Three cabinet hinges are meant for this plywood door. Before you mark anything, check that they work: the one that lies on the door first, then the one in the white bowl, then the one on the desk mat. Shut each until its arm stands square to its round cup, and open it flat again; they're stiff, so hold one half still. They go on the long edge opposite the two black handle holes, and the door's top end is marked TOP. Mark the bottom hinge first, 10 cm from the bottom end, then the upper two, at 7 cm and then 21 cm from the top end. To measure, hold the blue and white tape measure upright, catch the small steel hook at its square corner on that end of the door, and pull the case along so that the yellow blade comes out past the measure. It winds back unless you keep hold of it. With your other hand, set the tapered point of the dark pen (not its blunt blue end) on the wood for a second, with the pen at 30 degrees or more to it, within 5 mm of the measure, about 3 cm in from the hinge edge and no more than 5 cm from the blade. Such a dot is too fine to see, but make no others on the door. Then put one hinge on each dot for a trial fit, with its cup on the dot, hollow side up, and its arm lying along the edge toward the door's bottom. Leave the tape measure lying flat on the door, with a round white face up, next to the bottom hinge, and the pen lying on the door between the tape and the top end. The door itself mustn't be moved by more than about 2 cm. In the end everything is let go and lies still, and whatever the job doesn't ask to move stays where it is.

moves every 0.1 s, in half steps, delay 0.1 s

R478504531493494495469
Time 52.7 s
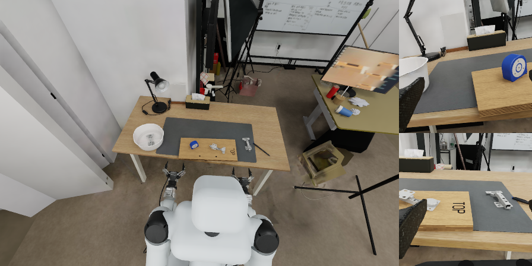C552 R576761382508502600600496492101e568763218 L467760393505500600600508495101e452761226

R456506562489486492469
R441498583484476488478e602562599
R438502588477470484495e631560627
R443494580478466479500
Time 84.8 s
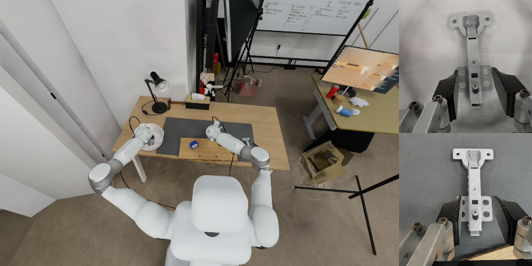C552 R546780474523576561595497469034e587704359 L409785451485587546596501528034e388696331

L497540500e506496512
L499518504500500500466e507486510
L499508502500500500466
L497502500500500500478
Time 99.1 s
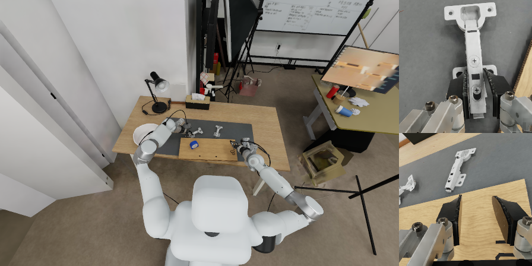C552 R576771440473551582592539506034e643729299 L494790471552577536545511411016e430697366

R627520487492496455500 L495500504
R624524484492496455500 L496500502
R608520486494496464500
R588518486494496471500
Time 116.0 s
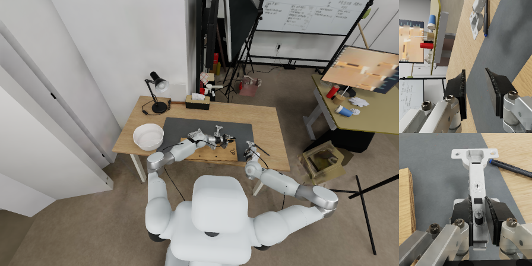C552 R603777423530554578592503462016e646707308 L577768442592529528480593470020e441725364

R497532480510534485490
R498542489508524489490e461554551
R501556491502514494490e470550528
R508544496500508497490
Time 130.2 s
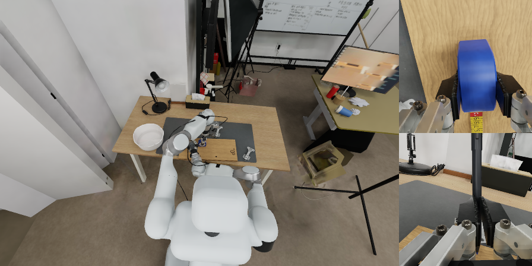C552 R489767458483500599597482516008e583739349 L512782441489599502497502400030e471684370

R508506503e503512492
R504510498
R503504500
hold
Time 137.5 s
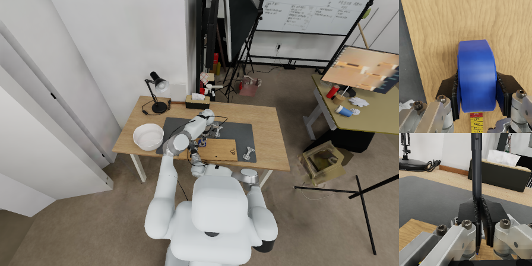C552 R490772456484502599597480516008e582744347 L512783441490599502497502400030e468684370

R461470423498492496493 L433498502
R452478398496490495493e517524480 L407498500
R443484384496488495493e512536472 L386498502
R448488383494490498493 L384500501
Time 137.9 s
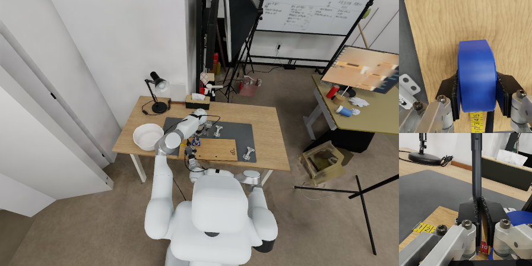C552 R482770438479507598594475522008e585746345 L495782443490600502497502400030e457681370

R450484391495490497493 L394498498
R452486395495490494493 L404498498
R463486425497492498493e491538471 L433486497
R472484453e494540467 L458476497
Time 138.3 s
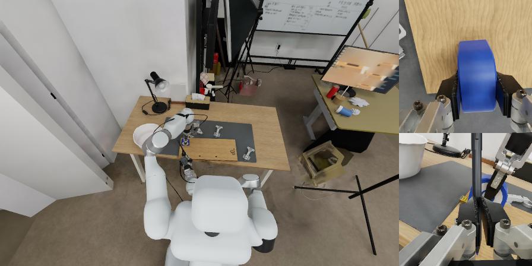C552 R473769417473513596591472529008e585750341 L475782443490599502498502400030e446678368

R494490484 L496468495499510502490
R500484497 L515468493499520502490
R502482504 L541480490502534504490
R500484503e501512488 L557492489504546505490
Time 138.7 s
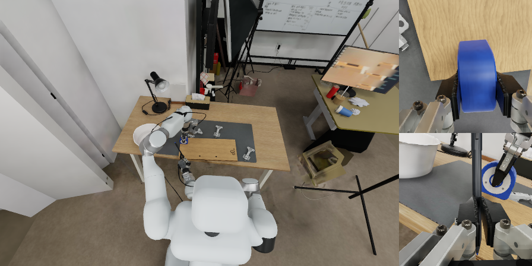C552 R472770415473514595592473530008e584755337 L478776444489599505484503401030e445675367

R502484504e500516486 L570498484503550507490
R502488504 L569498485504550505490
R500490503 L570498488504552505490
R500492503 L567498488504550505490
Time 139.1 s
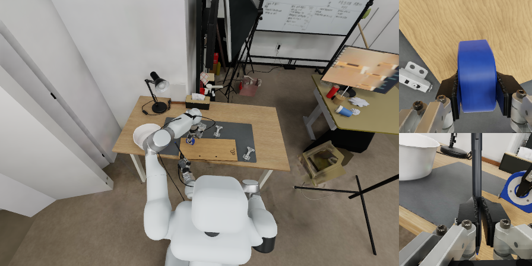C552 R472769415473513596592473529008e584756336 L491775442489599512449505414030e451671367

R499494502 L570498488505550506490
Re500516483 L567498488505550506490
Re500518483 L566498486504552505490
R501504498 L565498487504550505490
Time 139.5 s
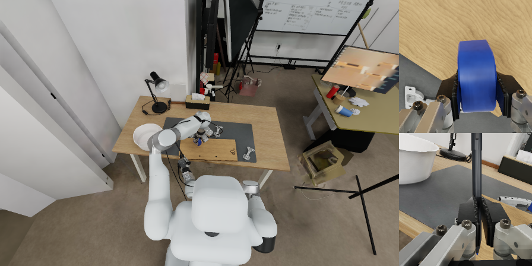C552 R472768415473512596592473529008e584757335 L506775441492598519421505439030e456670367

L567498488505550506490e514510505
L568498487505550506490e511518505
L573504480502550504490
L570504484502550504490
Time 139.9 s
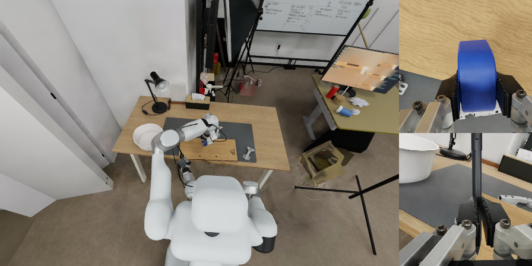C552 R472768415473512596592473529008e584758334 L519774440496596526404504472030e460671368

Re499512487 L564506486504546505490
Re500512486 L556508490504542505490e509530509
L537526492502530504490e496546512
L525546488498514499490
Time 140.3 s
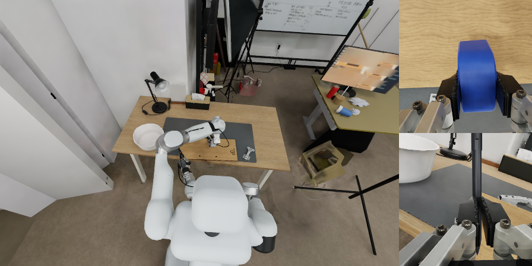C552 R472768415473512596592473529008e584760333 L532776439501596529400501502030e464674369

L505540496
L497528500
L492516504502500501527e488532506
L493510503502500501527e485534507
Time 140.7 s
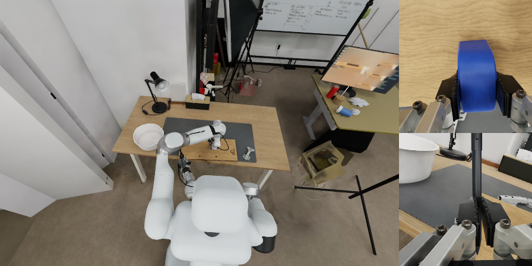C552 R472768415473512596592473529008e584760333 L532782439502596529400500505032e464679370

L500506497498498499524
L500504497499500502508
hold
L496500499
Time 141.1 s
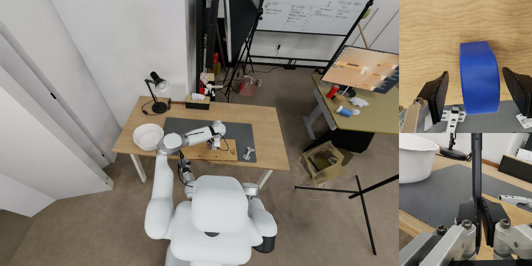C552 R472768415473512596592473529008e584760333 L533783438502596529400501505056e462682370

L494500501
L496502499
hold
hold
hold
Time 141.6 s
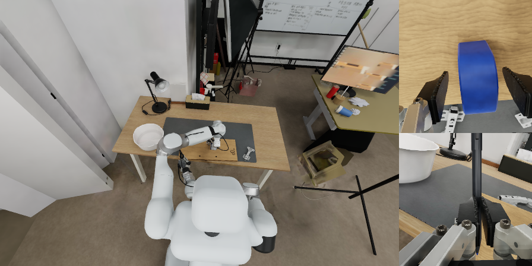C552 R472768415473512596592473529008e584760333 L532783439502596529400501504056e462682370

hold
L501476496
L500452493
L506430492504500498500
L505428489507500497500e472476495
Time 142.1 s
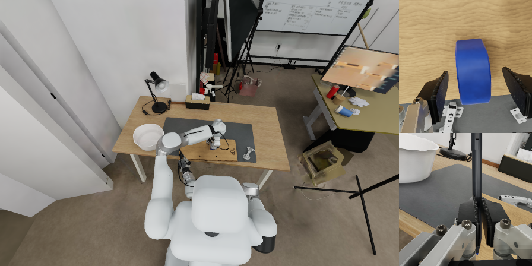C552 R472768415473512596592473529008e584760333 L532776437501596529400500503056e460679370

L506450487521502498500e457484494
L510472485535504495500
L511494471542508496500
L506502470547508496500
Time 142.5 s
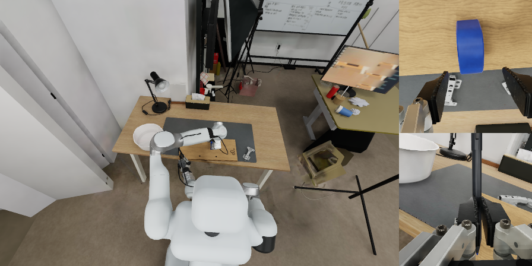C552 R472768415473512596592473529008e584760333 L532768437503585552400502503056e453676369

L504510466546506498500
L503510468547506499500e494526505
L501512471542506500500e504534508
L501524467533504499500
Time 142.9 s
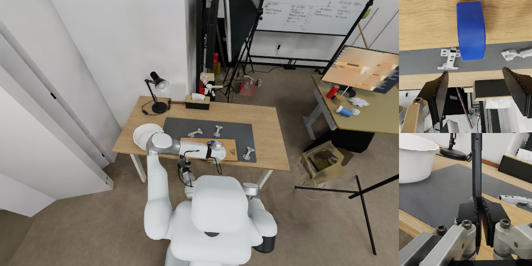C552 R472768415473512596592473529008e584760333 L532767434507561579400502506056e451677369

L501514481517504500500
L503514485
hold
hold
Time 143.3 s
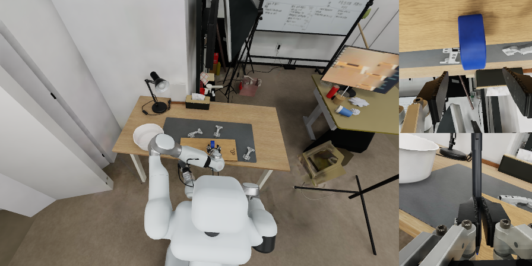C552 R472768415473512596592473529008e584760333 L532769431508555583400502508056e453681370

hold
L502518514501498498500
L501536530
L497550539502494501500
L494550543502494501500e504564508
L500538532e494562505
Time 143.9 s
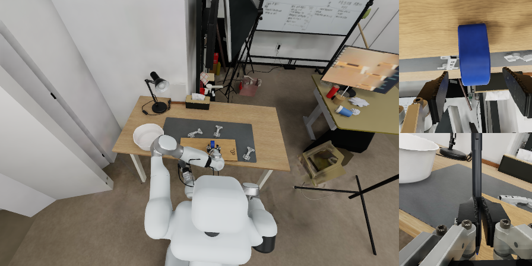C552 R472768415473512596592473529008e584760333 L533777438507554584400502507056e454686371

L492530521
L497512515500496500460
L499506512500498500460
L501502506500500500460e493518500
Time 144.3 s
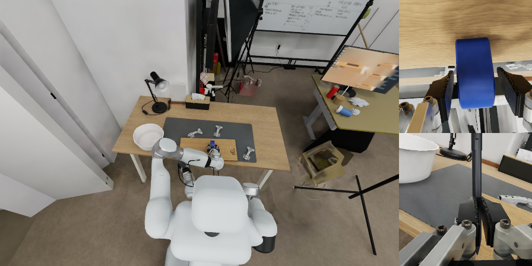C552 R472768415473512596592473529008e584760333 L532781440506555584400502505030e454693371

L500500503500500500472e493516500
L498500503498498499472
L498500503500498500471
hold
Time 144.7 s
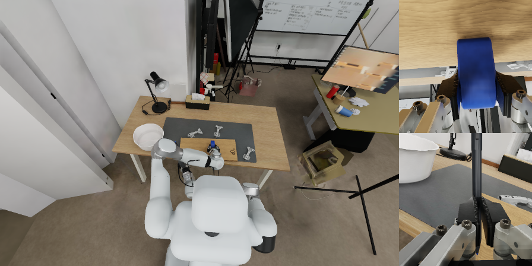C552 R472768415473512596592473529008e584760333 L532781440506555583400502505030e453694371

hold
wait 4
L503482500
L506462499500504500490
L524456500498518499490
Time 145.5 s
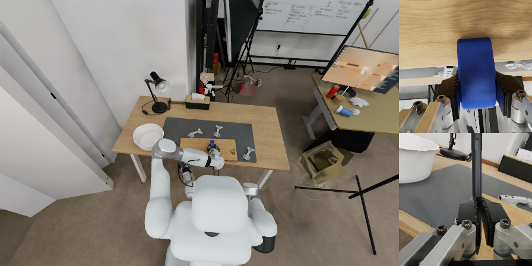C552 R472768415473512596592473529008e584760333 L532779441505555583400501505030e452693371

L539462500497530500490
R503500500 L548480497496538502490e460492494
R504500498 L557490499495546504490e461500492
R523504485500498500493 L558500497493546503490
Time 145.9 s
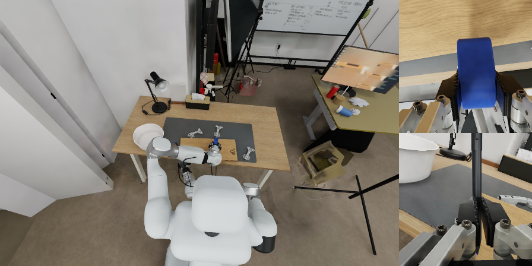C552 R473768415473512596592473529008e586760331 L542775441526559577406499533030e446689370

R542508471502496501493 L555498502495546504490
R571518452502494501493e585506452 L552494510498546503490
R584520437502492504493e605502437 L548494512498544503490
R594520436501492506493 L545496512497542505490e500498500
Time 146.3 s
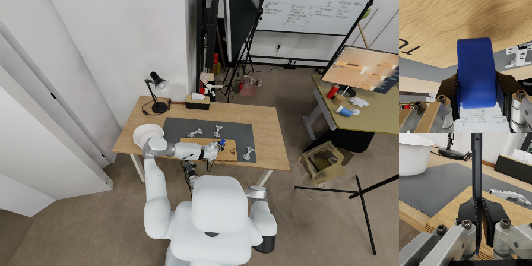C552 R487770407470509595591474531008e600758325 L555776440550563560423500564030e444688369

R590514439501490506493 L547494513497542505490e509502501
R590508446500490507493 L551492511496540502490
R591504451500490510493e600460424 L549494510496538502490
R590496463500492514493e594454419 L544496511498538503490
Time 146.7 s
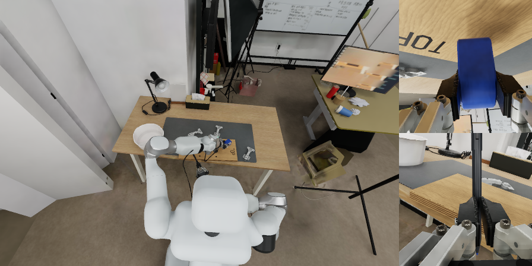C552 R505772397462506592590478538008e622751312 L566777439564566539448501585030e448688370

R592494470497492515493 L541496514498536503490
R594484478497490518493 L539496518497534505490e551518507
R595480484498490520493 L540496516498534503490e559526507
R600478500498492520493 L534494514497526500490
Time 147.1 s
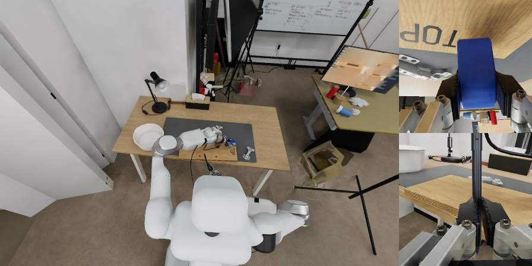C552 R525769391455502589589492545008e639737297 L576777440570569518474502596030e458689371

R607478515496494519493e550424433 L526494511499522502490
R611478537497498515493e536436445 L512496511502510501490
R610484553496500512493 L502498511e502518501
R603484565499500509493 Le492520501
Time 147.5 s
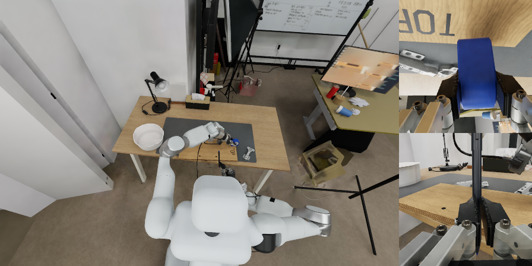C552 R546766397451500587587506549008e648724287 L579777441570571512483501598030e465691371

R602482574498502506493 L504494498
R598484579497504505493 L503492500
R596484582498504506493e502498494 L502494501
R595486584497504505493e498508496 L500496500
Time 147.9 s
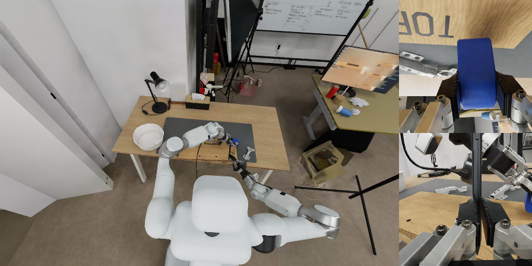C552 R564763412451499587587513548008e650718285 L579777441571570511482502598030e463694371

R596490585497506505493 Le494516501
R585488574498504503493 Le494518501
R575490567498504503493 L506500495
R546492540 L502502497
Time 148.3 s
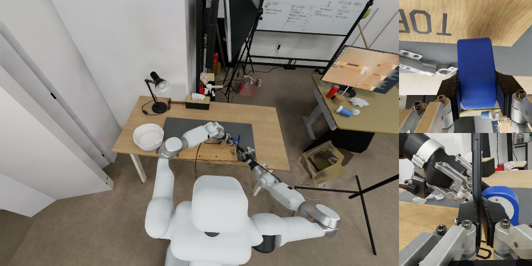C552 R581761426453501588587518546008e650719286 L579776442571570512482502598030e463695372

R517496514
hold
hold
hold
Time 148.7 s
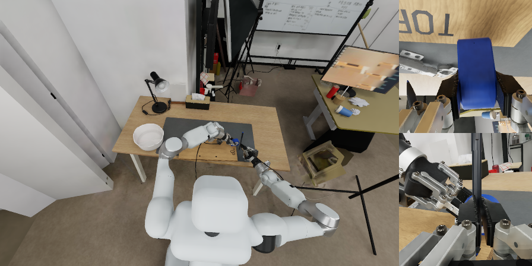C552 R583761428454500589588517545008e649719286 L579777441571570511483502598030e463695372

hold
hold
L499510502
L499520502
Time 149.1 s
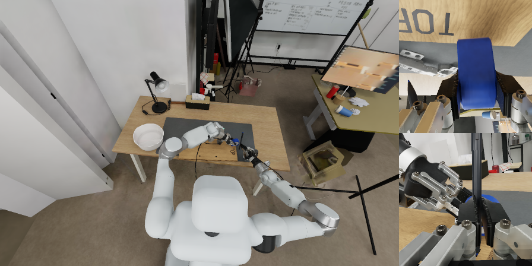C552 R583760428454500589588518545008e649719287 L579777441571570511483502598030e463696372

L498524503497500500490
L498526503
L492516504e493522500
L484510501e483518500
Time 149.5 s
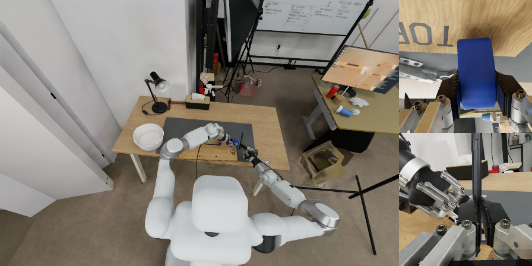C552 R583760428454500589588518545008e649719287 L578782442570570510483503598030e463698371

L477502501500502497490
L473502496
R499500502 L454502499500512500490
L440502502500520503490
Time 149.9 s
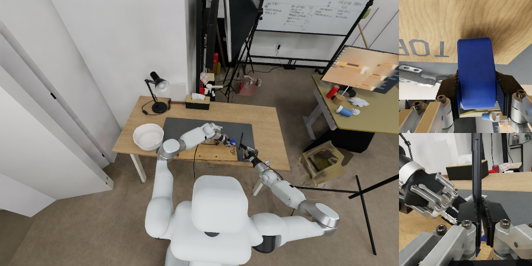C552 R583761428454500589588518545008e649720287 L573781441572569506488504599030e459700371

R488506521 L418500518500520503490
R475512539500502500493 L407500525502522501490e484510498
R455516567500504500493 L401502526503516502490e472512498
R446520587498506499493e458570563 L406502522502508501490
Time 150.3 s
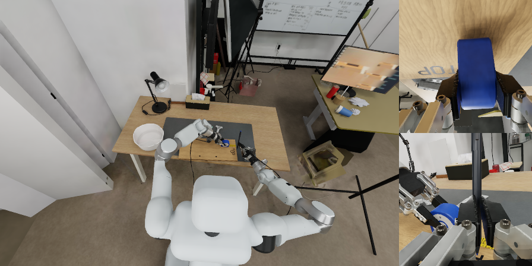C552 R578763436456501590588518544008e645726294 L556781442572569495505503600030e454700371

R441520593497506500493e449574569 L409502514
R450518592499508502493 L407504510
R465514571500506500493 L408504506
R477506550 L409506504
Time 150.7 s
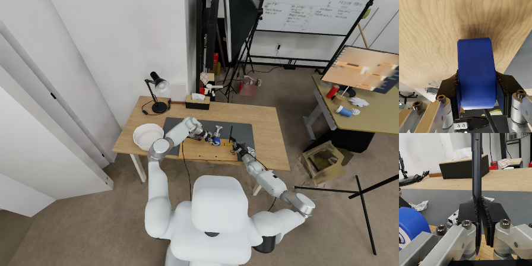C552 R565767453458502591589519541008e637737305 L538780445572569494506503600030e444700370

R495506524 L407506503
R500502507 L407506503
R504502501 L417506503
L427506502
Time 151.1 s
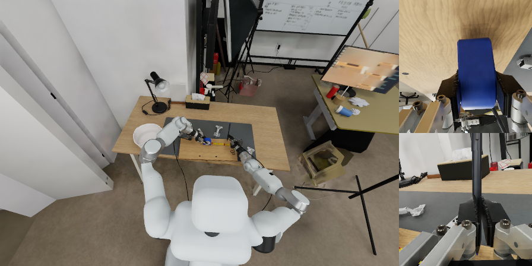C552 R565768456459502591590519540008e634739309 L521780446572569494506503600030e435699367

L458506500
L483506500
L496506499
L498506499
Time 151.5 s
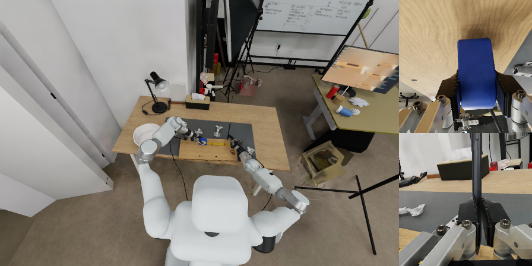C552 R565768456459502591590518540008e634739309 L516780446572569494506503600030e432698366

L498506499
L496506499
L497504500
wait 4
R500506500
R500512500
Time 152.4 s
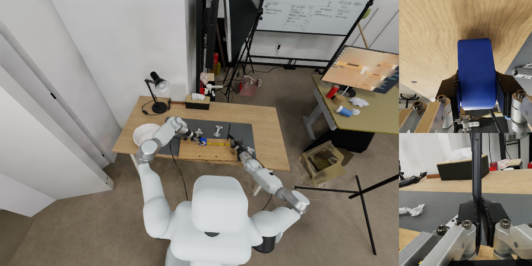C552 R566768456459502591590518540008e634739309 L516781446571570494506503600030e432698366

R497518498
R494520498
R496516499
R497512498
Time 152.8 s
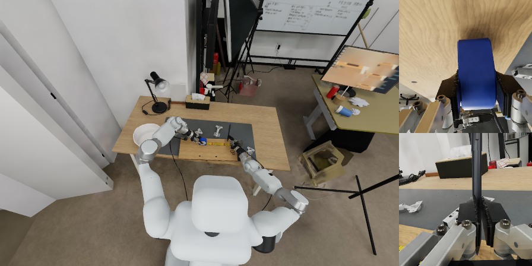C552 R566771456460502591590518539008e633740309 L516781446571570494506503600030e432698366

R497508498
R496506499
R496506499
R496506499
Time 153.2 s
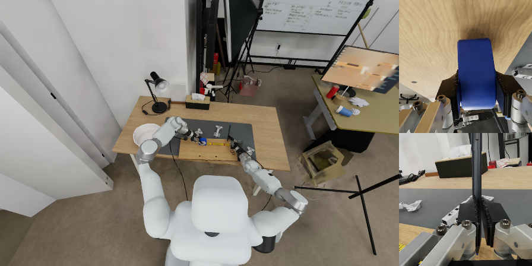C552 R566772456460502591590518540008e633740309 L516781446571570494506503600030e432698366

R497506498
R497506498
R497506498
R497506498
R497504498
R497504498
R497504498
R497504498
R497504498
R498504499
R498504499
R498504499
R498504499
R498504499
R498504499
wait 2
R498494499
R498482499
R482476502
R467468506502496501493
